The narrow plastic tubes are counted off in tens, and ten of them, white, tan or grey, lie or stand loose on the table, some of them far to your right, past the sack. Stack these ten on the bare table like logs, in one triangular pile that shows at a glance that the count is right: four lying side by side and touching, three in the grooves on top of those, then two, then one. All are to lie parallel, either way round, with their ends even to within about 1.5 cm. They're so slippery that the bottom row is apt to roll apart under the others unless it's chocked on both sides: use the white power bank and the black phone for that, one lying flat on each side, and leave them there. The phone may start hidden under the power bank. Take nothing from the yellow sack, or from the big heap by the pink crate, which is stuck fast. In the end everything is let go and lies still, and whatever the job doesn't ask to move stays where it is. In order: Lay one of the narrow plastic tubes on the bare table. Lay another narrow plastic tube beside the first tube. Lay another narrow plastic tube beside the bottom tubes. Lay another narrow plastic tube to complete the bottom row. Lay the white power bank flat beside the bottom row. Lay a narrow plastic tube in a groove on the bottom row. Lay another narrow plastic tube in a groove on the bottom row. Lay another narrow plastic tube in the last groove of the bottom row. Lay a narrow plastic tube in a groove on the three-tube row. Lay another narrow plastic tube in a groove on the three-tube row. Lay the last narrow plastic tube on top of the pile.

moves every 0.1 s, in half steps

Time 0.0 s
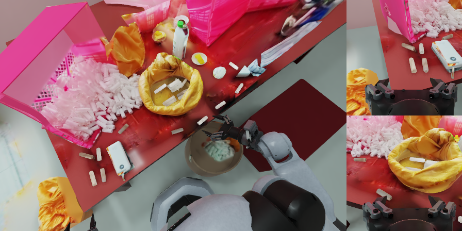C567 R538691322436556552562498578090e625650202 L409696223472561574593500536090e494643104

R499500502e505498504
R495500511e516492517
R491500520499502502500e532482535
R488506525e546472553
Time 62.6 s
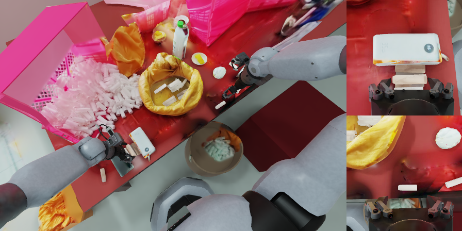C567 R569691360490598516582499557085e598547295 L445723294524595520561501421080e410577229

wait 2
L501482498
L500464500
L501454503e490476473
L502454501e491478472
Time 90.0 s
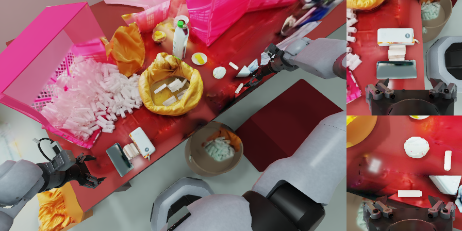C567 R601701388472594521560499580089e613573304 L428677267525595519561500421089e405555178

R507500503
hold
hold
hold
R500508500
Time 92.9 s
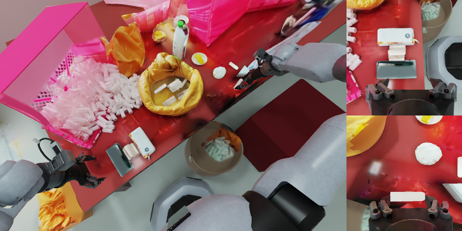C567 R587701383472593523561499579072e613569302 L428677267525595519561500421089e405555178

R430412451
R430412451
R431412454
R445430463
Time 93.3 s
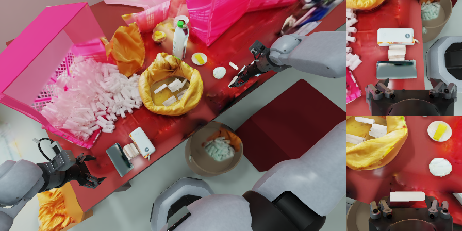C567 R574683375472593522561499580072e609554293 L428677267525595519561500421089e405555178

R458448471
R480476482
R494492495
hold
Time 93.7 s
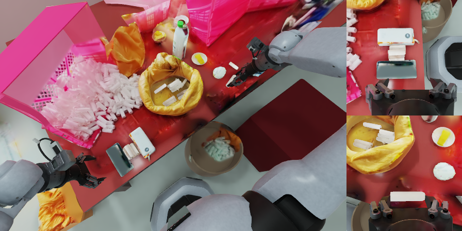C567 R570678372472593522560499580072e607549290 L428677267525595519561500421089e405555178

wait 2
R496500498501498498490e496498503
R483496503502494496490e486494507
R462490511502486492490e471490515
R441488517504478486490e456488523
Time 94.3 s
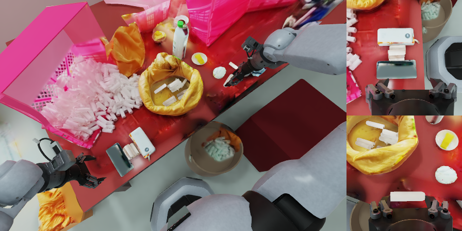C567 R565678373474594521555496583072e603548292 L428677267525595519561500421089e405555178

R419488517507472486490e444488529
R397494513508466484490e433488535
R373502502506460483490e421494540
R348514486503456484490e410500546
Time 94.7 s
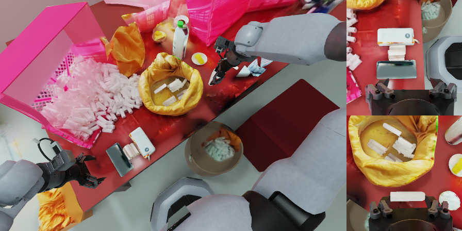C567 R543677374480596520532487594072e589546300 L428677267525595519561500421089e405555178

R329528468502452487490e402510549
R315544446501448489490e396520551
R305556421498448490490e394532552
R302564391494446495490e393544549
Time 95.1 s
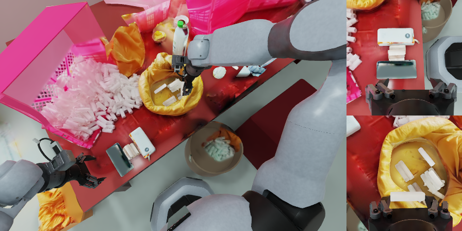C567 R505686361482598513495486599072e568551309 L428677267525595519561500421089e405555178

R305568366492446498490e395552544
R316568347490450502490e400560539
R331564329487452505490e408566532
R351554324485458508490e417568527
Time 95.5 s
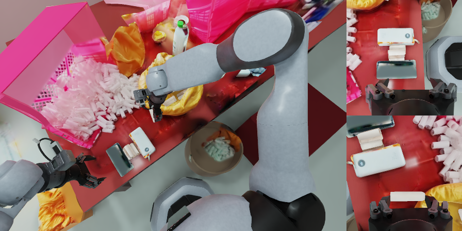C567 R470699329478598498461493592072e548563317 L428677267525595519561500421089e405555178

R372542331484464510490e427564519
R396530345485468508490e439560513
R419520367488476507490e451552510
R441510401490484506490e466538506
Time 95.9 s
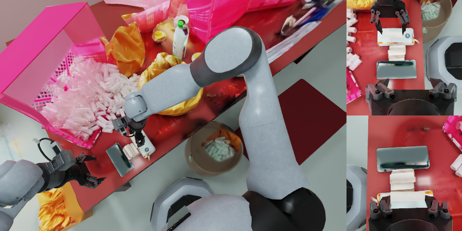C567 R450705300475595484444499583072e537574320 L428677267525595519561500421089e405555178

R466504442496490505490e479522501
R486500478e493508501
R495500496
hold
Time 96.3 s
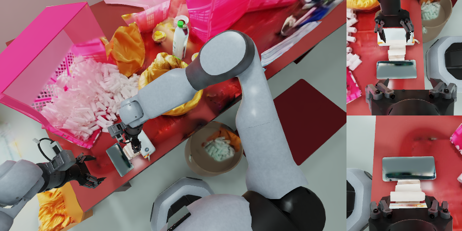C567 R447705295474595482442499581072e534576320 L428677267525595519561500421089e405555178

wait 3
R498510499
R498518499
R496534500
R494548504
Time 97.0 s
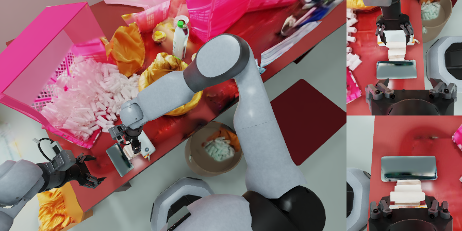C567 R446710295473595482442499581072e533579320 L428677267525595519561500421089e405555178

R496550503
R499544502
R499528502
R499518502
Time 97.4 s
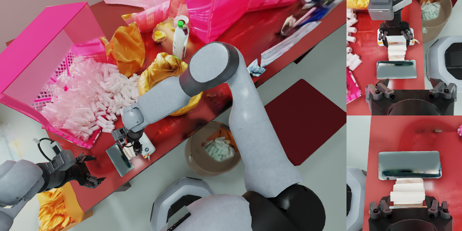C567 R446718294474595482442499581072e530585321 L428677267525595519561500421089e405555178

R498506504500500500514
R499502502500500500509
R499500502500500500507
hold
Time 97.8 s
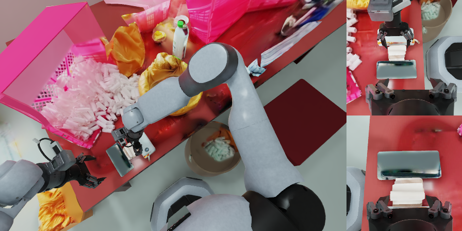C567 R446718295474595482442499581080e530585321 L428677267525595519561500421089e405555178

hold
hold
R502486501
R502472501
R515448496
